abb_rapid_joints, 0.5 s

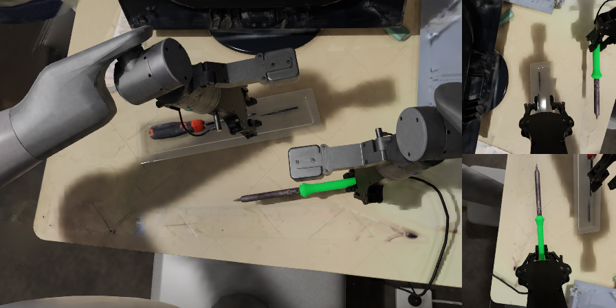R joints 23 69 -56 -107 2 15 59, 272 -234 56, -7 34 -94, 98 18 -1, 14. L joints -48 15 74 -85 -20 64 -32, 384 -68 70, 9 -34 -93, -97 -23 -1, 32. Camera 147 -195 844, 21 20 -96, 4 -98 -19
T_ROB_R: MoveAbsJ [23.0,69.5,-55.8,-107.1,1.7,14.9,59.5], vmax, fine, tool0;
T_ROB_R: g_MoveTo 14.1;
T_ROB_L: MoveAbsJ [-48.3,14.9,74.1,-84.9,-19.8,63.9,-32.2], vmax, fine, tool0;
T_ROB_L: g_MoveTo 32.2;

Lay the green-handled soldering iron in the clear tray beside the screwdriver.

T_ROB_R: MoveAbsJ [35.3,48.2,-59.3,-98.0,-7.0,25.8,68.9], vmax, fine, tool0;
T_ROB_R: g_MoveTo 0.0;
T_ROB_L: MoveAbsJ [-31.1,43.1,59.5,-116.1,-25.1,65.3,-25.3], vmax, fine, tool0;
T_ROB_L: g_MoveTo 54.0;
